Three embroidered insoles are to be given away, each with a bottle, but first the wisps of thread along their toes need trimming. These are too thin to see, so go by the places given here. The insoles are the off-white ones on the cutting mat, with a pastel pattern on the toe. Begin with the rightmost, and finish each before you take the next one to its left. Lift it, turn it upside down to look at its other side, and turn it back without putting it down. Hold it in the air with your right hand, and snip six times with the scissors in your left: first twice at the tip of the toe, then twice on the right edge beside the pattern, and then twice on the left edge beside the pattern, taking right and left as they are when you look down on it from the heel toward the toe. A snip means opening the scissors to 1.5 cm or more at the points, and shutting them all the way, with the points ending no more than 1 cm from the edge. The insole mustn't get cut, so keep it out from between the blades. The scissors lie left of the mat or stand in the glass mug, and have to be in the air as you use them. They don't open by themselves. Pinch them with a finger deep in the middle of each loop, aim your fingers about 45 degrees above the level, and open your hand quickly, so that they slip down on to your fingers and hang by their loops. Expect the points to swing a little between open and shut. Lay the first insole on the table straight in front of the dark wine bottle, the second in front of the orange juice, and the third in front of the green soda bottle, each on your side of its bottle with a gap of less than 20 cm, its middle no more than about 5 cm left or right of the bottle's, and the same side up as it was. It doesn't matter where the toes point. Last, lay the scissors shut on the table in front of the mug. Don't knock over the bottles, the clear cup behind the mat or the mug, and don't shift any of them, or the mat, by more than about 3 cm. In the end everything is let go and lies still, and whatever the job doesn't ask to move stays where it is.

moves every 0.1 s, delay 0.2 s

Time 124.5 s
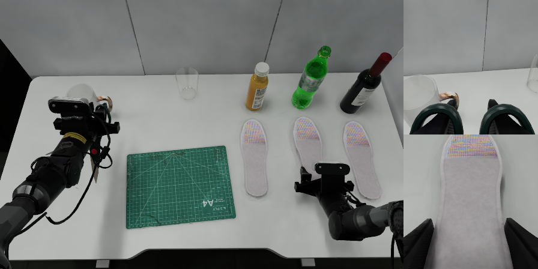C562 R577702326500556583600497502060 L433660353511547587599500487026

R501514497 L475531493486493500490
R500514496 L475531490485493499490
R500516495 L474532488484492499490
R500517494 L477529488485493499490
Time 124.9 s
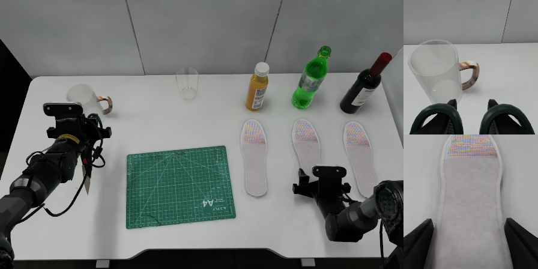C562 R577706327500555584600497502060 L424672351503563578600500496026

R500515493496500500514 L477530485485493498490
R500514492496500500513 L476531483484492498490
R500513491495500500511 L478528484485493498490
R500509493496500500500 L479530483485493497490
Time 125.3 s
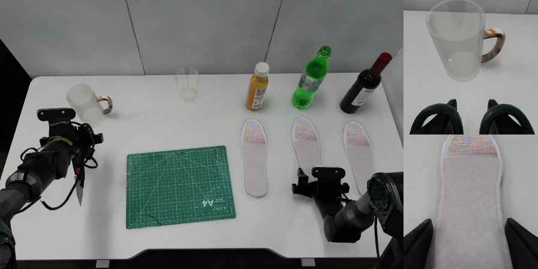C562 R577708327501553585600497501066 L417680347498573568600499503026

R500507494 L479533482484493497490
R500507494 L484527486487494498490
R500497494 L489530495490496498490
R500487494 L491534505493497498490
